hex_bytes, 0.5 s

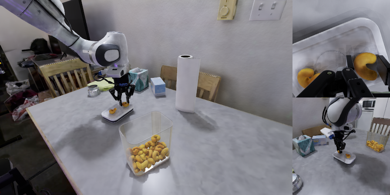R -139 387 670, -1 100 -1, 85 1 52, 38. Camera 440, -3 48 88, 100 5 0

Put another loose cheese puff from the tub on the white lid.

7FB7F77EF800800800940
